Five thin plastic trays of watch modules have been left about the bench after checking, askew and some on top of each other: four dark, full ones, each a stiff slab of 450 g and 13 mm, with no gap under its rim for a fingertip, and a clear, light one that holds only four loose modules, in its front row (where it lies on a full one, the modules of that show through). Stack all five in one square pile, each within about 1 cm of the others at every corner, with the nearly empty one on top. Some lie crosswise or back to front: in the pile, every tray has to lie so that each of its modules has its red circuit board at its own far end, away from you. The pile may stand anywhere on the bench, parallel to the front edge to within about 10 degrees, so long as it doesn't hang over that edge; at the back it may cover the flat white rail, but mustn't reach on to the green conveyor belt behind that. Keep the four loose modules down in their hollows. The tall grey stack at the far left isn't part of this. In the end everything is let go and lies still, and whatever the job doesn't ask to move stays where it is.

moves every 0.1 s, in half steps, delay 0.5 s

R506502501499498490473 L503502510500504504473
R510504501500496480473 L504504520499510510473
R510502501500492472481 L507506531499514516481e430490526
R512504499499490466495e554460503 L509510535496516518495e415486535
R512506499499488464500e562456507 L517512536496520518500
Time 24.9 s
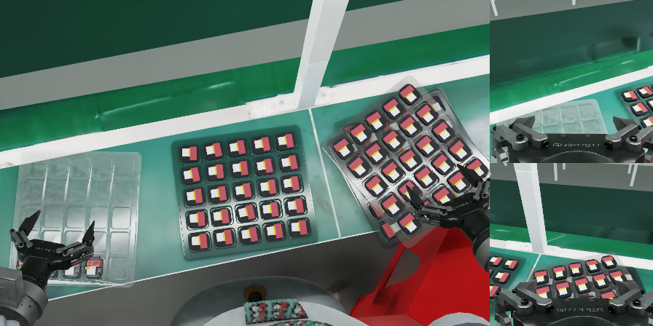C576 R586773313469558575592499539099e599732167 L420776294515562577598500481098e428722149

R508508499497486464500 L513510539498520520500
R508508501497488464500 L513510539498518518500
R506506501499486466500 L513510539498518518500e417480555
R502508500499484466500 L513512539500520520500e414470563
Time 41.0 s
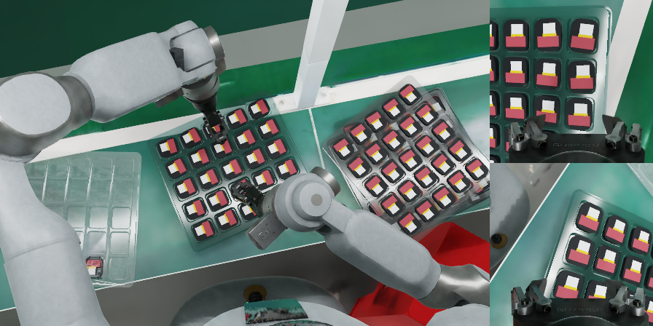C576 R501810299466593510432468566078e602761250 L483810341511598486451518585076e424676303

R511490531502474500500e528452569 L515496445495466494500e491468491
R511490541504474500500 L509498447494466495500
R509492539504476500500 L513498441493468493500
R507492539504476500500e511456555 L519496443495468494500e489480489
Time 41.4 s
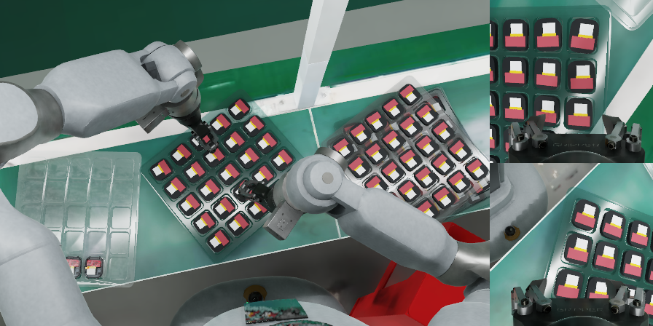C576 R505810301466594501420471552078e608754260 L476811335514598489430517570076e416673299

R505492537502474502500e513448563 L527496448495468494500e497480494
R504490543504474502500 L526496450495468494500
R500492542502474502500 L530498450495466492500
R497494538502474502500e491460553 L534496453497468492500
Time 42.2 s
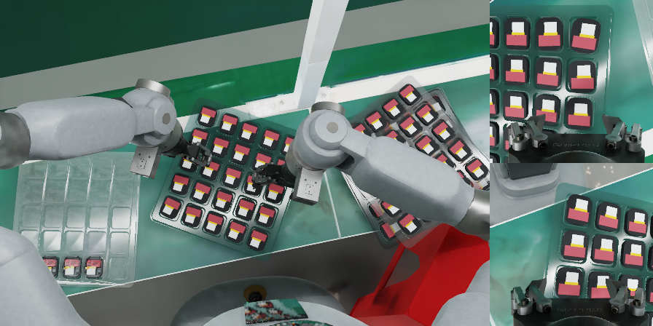C576 R515811310475596486404477516078e613739280 L473811324519598499405519523077e408668293

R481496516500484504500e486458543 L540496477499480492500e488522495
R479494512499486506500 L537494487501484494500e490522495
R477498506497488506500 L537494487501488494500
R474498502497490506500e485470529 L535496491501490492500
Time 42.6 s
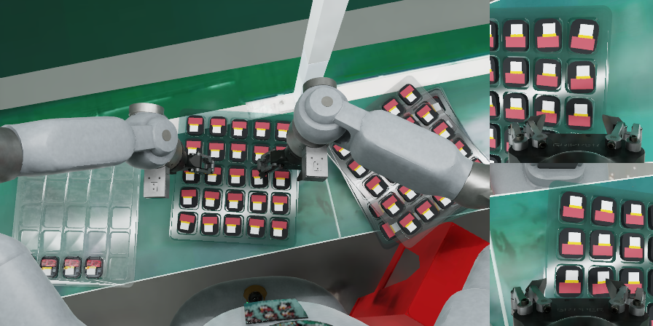C576 R519813318482597482402481495078e611731289 L475814317519598504402519495077e405671291

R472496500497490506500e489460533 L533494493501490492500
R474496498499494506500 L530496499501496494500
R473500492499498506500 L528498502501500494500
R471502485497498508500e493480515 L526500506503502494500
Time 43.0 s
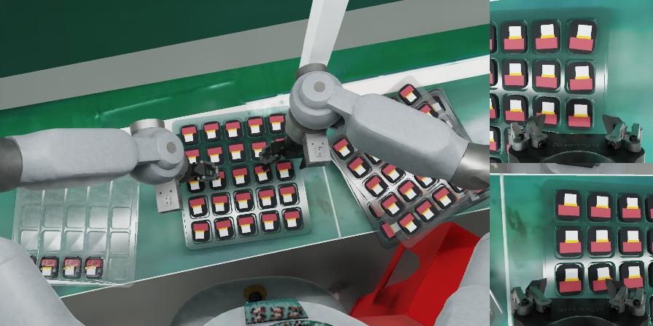C576 R520814322485597481402482487078e609726295 L477815314519598506403519484077e403674290

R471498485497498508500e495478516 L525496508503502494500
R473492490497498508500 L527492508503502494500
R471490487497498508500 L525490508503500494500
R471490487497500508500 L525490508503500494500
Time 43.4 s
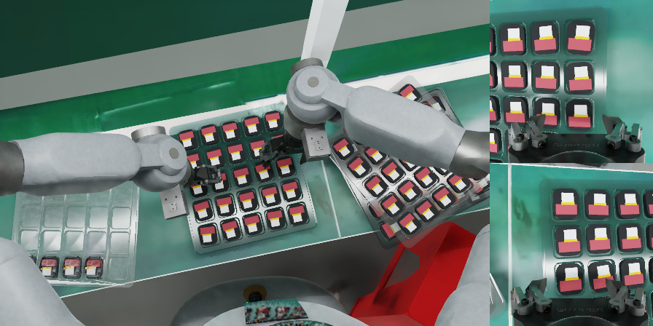C576 R520816324487597481403483484078e608722298 L478816312519598506404520479077e403676290

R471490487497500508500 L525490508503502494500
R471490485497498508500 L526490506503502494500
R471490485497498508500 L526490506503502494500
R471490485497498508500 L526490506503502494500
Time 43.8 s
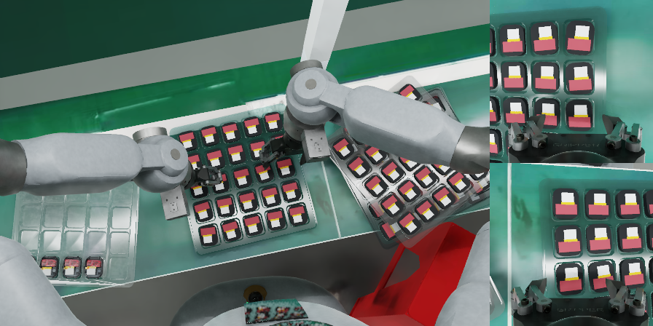C576 R520817324487597481403483483078e608720300 L478817313519598506404520479077e403677291

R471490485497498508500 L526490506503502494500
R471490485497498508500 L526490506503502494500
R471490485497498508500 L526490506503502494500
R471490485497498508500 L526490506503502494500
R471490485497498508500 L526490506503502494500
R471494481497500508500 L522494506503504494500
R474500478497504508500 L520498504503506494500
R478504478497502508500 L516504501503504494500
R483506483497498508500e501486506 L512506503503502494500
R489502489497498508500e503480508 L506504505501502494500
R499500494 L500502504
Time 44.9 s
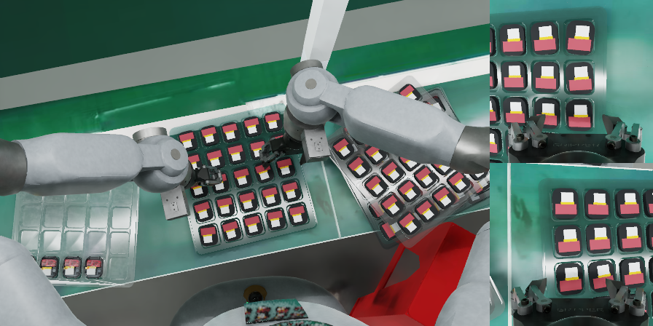C576 R520817323486597481403483485078e608720300 L477817313519598506404520480077e403677291

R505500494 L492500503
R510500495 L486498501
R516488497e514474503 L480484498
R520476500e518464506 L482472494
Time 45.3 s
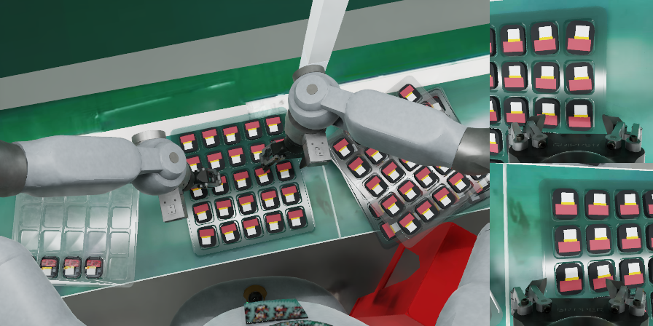C576 R520819322484597481403481485078e609719299 L477819312521598505404521482077e403678290

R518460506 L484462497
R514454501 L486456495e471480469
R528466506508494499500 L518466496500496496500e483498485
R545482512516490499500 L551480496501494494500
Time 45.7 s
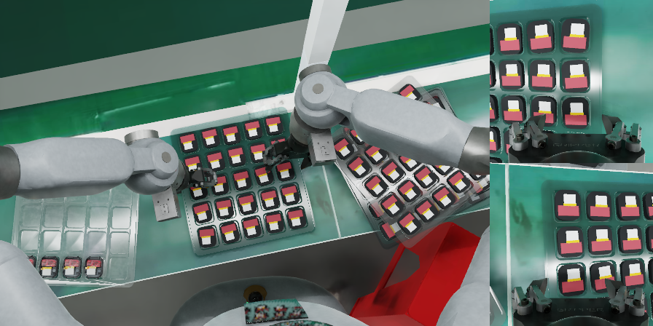C576 R523817322482596480403479485076e612715299 L474817312522597506404523482075e399676287

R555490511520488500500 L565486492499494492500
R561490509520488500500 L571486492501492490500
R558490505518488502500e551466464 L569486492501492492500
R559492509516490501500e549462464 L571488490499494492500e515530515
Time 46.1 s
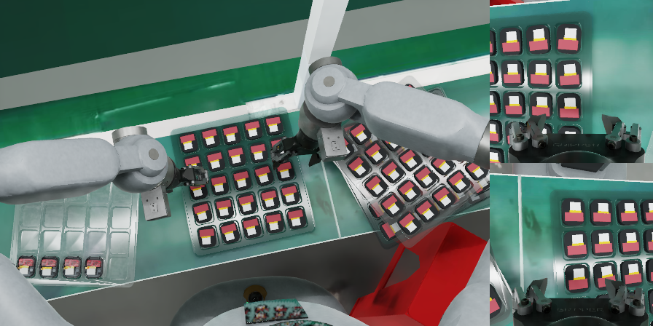C576 R528810324484597484403481482076e618710297 L475810312523597507405524480075e397674285

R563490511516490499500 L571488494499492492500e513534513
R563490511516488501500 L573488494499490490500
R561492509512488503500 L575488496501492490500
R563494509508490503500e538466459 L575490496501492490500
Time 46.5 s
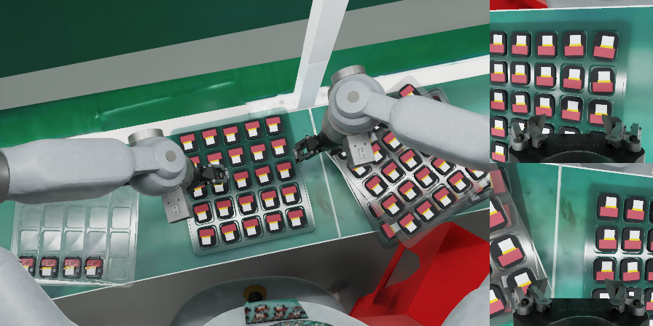C576 R541808327485599497405484471076e627705290 L489807311528595509408530475075e400677288

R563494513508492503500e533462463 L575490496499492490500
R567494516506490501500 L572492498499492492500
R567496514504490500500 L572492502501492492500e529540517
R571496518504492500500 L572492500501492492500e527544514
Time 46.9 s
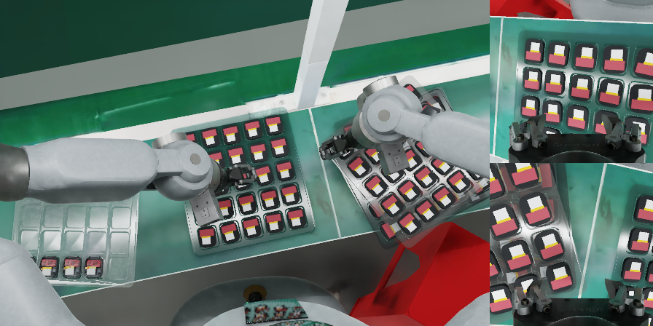C576 R554807331483598506409487462076e636699282 L504805311534593511412536469075e405682292

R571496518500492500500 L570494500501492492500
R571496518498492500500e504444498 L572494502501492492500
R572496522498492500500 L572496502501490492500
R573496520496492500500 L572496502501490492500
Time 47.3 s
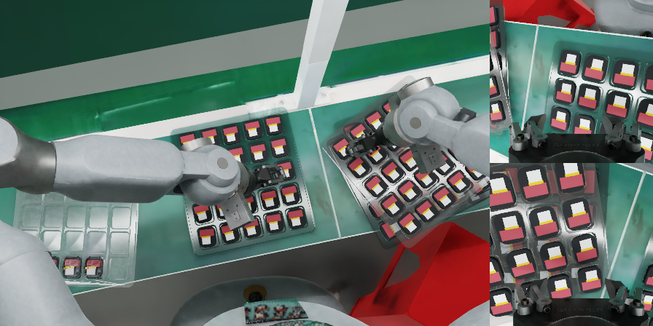C576 R566806334481598509412488454076e641691276 L519803310539591513416541464075e412688296

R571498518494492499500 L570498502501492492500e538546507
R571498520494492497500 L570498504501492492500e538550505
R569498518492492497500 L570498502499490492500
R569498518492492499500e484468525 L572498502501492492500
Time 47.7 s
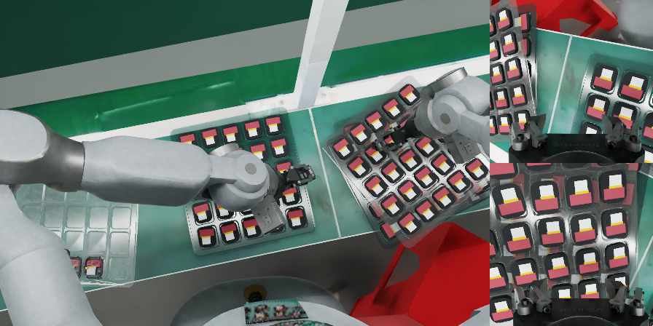C576 R578805337480598507416486448076e642683275 L532802310543589516421545460075e418695299

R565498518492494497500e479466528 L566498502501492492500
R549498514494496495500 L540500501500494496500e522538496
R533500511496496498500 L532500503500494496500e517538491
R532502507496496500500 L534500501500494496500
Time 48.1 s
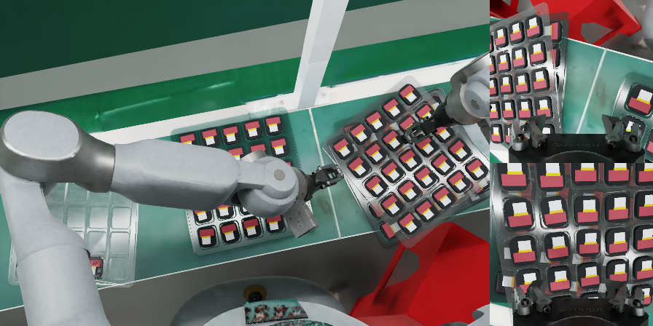C576 R591804340479598501420483443076e641677276 L547801310547586518426550455075e427704301

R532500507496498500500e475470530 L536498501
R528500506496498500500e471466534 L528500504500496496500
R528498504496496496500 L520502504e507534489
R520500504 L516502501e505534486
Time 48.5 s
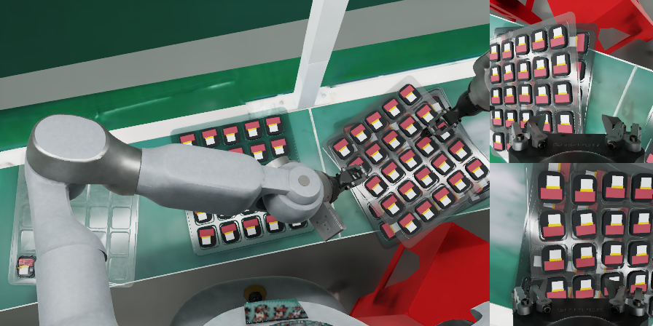C576 R601804343481598495422482440076e638672280 L557801310549584521430553452075e434710302

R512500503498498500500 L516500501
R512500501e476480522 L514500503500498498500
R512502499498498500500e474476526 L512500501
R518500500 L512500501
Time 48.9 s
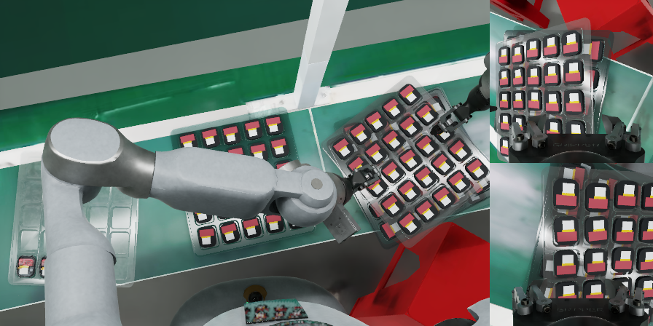C576 R606804344481598492423480439076e634669285 L563801310551583523432555451075e438714301

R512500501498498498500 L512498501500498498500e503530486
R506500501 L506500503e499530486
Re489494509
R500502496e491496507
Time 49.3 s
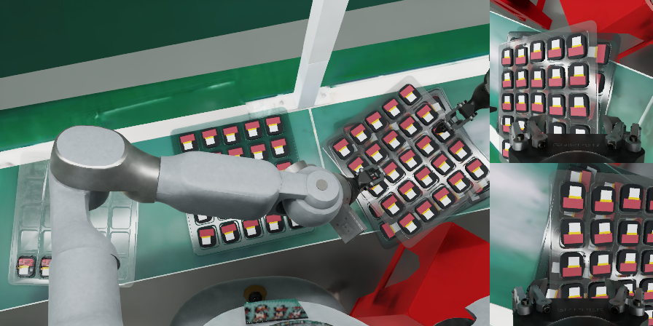C576 R608804345481598491424480438076e632667287 L566801310551583523433555450075e439719300

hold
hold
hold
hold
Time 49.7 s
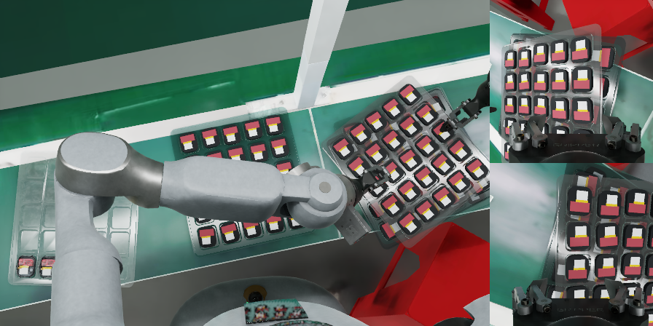C576 R609804345482598490424480438076e630665289 L567800310552582523434556450075e440721298

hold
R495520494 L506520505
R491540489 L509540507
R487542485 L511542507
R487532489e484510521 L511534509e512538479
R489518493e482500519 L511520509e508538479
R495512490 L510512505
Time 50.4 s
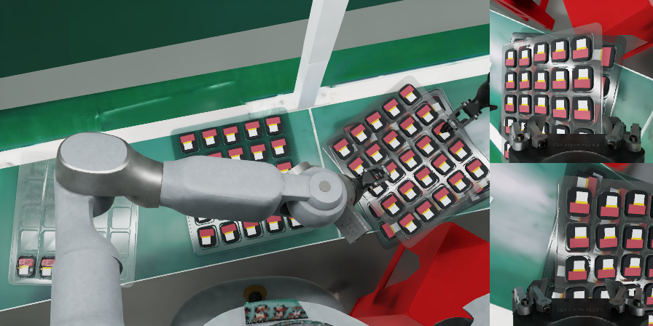C576 R610805345482598491424480438076e629665290 L568802311552582523434556450075e440723298

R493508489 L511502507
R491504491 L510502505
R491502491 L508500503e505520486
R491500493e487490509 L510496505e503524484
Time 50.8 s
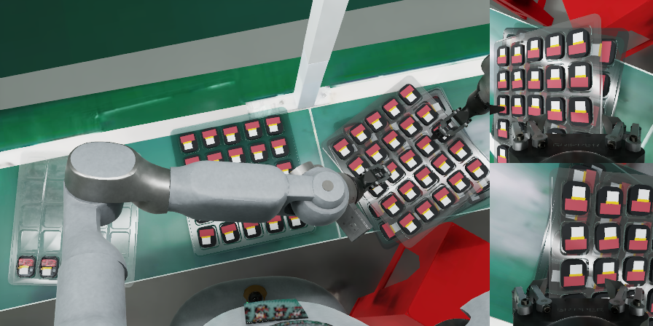C576 R607812343482598491424480438076e627668293 L570809312552582523434556450075e442728295

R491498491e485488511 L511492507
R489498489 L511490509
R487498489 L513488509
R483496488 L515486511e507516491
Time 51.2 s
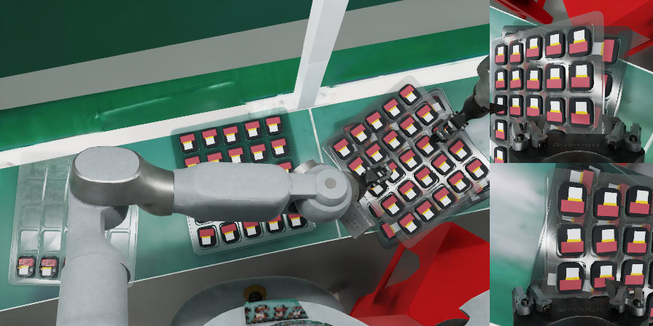C576 R606813342483598491424480438076e626667293 L571810313551583523433555450075e443730294

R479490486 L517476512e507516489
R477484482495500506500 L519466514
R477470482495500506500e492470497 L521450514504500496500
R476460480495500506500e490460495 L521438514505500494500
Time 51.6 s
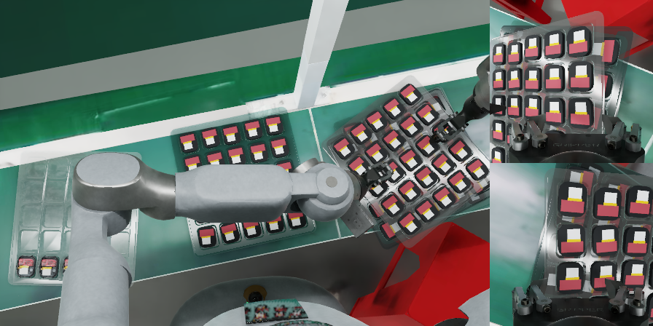C576 R607812342483598491424482438076e625665294 L571810313551583522433554449076e444733292

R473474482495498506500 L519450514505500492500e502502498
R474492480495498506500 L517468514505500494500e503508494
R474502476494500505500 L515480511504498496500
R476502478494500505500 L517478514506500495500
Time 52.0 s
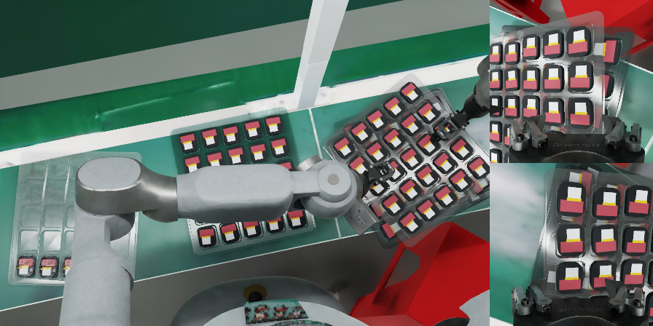C576 R607809342484598492423482438077e625663293 L571808313549584521432553449076e444734291

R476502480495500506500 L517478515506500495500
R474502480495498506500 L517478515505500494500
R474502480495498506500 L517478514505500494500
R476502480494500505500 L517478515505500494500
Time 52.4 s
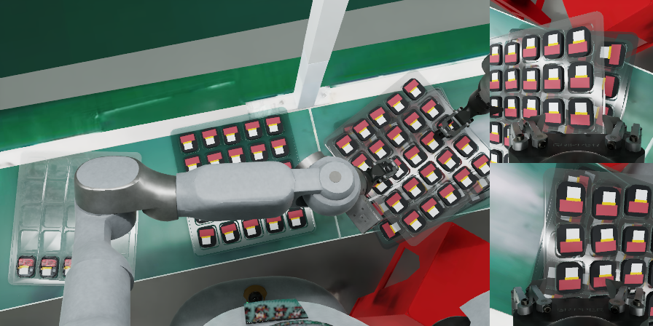C576 R607805342484598492424483438078e624659293 L572804313550584521432553449076e445734291

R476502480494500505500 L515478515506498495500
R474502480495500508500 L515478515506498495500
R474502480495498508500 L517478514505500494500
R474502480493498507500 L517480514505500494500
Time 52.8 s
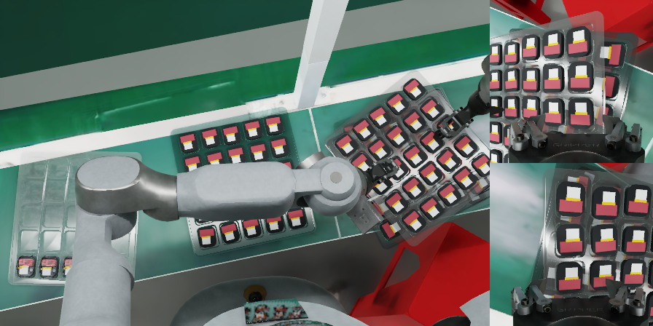C576 R607805342485599493423483438078e624659293 L572804313550584521432553449076e445734291

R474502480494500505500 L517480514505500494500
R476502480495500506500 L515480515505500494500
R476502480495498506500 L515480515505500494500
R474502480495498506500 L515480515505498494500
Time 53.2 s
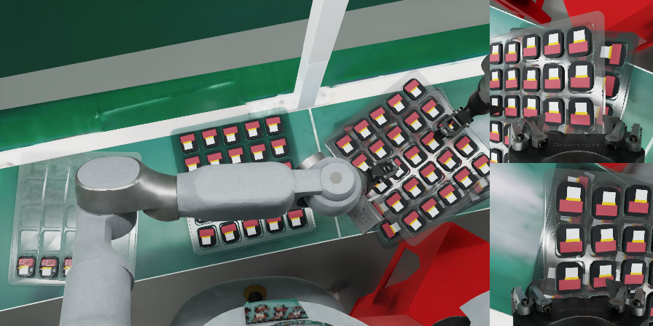C576 R607805342484598493423483438078e624659293 L572804313550584522432553449077e445734291

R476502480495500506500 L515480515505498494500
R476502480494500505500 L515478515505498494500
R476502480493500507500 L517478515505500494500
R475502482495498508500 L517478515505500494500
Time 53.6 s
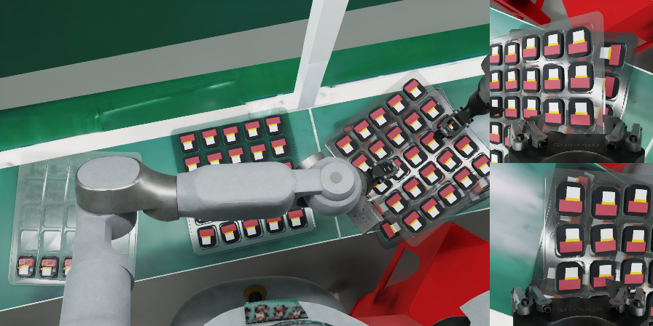C576 R607805342485598492423483438078e624659293 L572804313550584521432553449077e445734291

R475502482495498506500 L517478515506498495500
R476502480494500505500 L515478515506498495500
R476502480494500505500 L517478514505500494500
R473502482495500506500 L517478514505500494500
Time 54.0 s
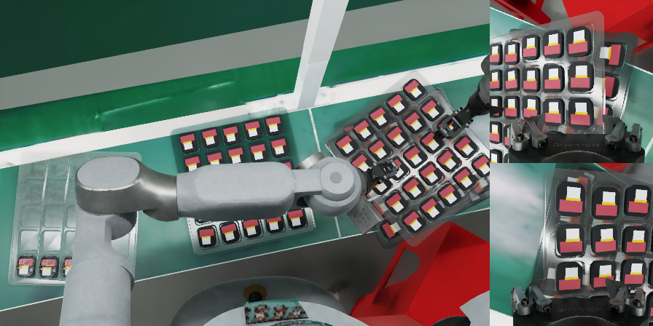C576 R607805342484598492423483438078e624659293 L572804313550584521432553449077e445734291

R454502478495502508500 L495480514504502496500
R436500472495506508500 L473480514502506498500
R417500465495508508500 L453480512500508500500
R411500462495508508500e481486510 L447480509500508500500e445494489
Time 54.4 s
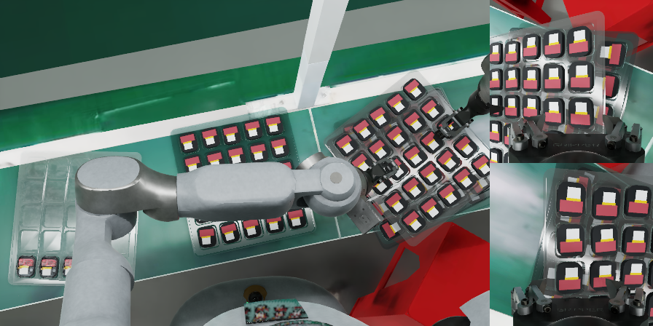C576 R607805342485598492424483438078e624659293 L572804313550584521432553449077e444734291

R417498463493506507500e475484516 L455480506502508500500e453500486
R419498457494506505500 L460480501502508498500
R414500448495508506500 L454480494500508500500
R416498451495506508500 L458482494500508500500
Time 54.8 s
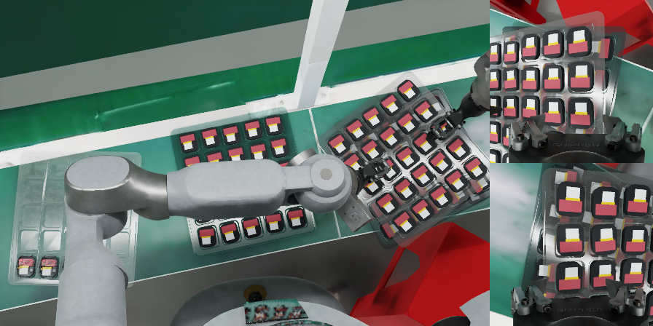C576 R598805340483598493420483443078e623658293 L562804313548586517429550451077e437733290

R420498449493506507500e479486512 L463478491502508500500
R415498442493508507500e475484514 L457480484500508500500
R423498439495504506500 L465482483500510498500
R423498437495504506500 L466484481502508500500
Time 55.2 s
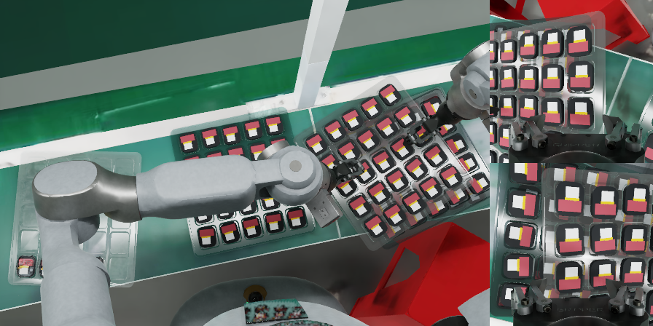C576 R588805336483598494417482448078e620656295 L550805311546588513425546453077e427731288

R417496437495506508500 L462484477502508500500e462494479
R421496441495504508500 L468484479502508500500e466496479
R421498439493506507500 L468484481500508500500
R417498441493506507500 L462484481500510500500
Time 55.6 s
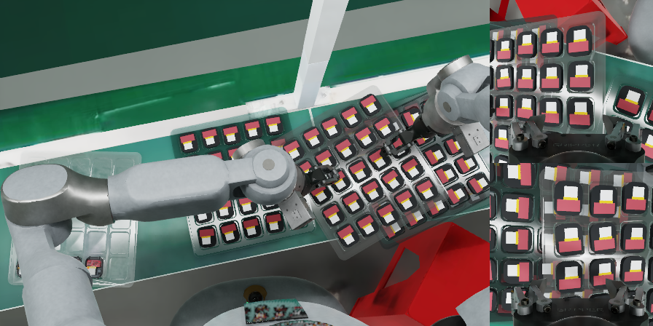C576 R577806330482598495413482453078e618654296 L538805307543590508421542456077e418728285

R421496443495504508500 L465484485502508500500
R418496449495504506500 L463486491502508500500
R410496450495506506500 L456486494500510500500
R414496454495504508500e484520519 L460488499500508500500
